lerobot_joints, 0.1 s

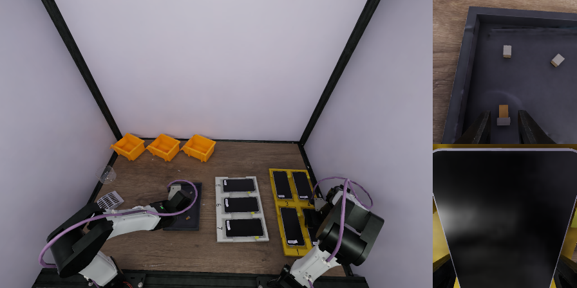R joints -40 103 60 -48 0 -39, 227 -493 18, -1 1 -100, -2 -100 -1, 76. L joints -44 94 41 -6 -29 -41, 309 130 36, 66 5 -75, 10 -100 2, 21. Camera -83 -48 859, 69 0 -73, 2 -100 1
{"right_j1.pos": -39.7, "right_j2.pos": 102.7, "right_j3.pos": 60.2, "right_j4.pos": -48.1, "right_j5.pos": -0.3, "right_j6.pos": -39.1, "right_grip.pos": 87, "left_j1.pos": -43.8, "left_j2.pos": 94.0, "left_j3.pos": 41.1, "left_j4.pos": -6.0, "left_j5.pos": -28.5, "left_j6.pos": -41.3, "left_grip.pos": 24}

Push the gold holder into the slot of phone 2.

{"right_j1.pos": -39.7, "right_j2.pos": 102.9, "right_j3.pos": 61.0, "right_j4.pos": -49.0, "right_j5.pos": -0.6, "right_j6.pos": -39.1, "right_grip.pos": 100, "left_j1.pos": -44.0, "left_j2.pos": 94.8, "left_j3.pos": 41.4, "left_j4.pos": -5.8, "left_j5.pos": -28.4, "left_j6.pos": -41.0, "left_grip.pos": 25}
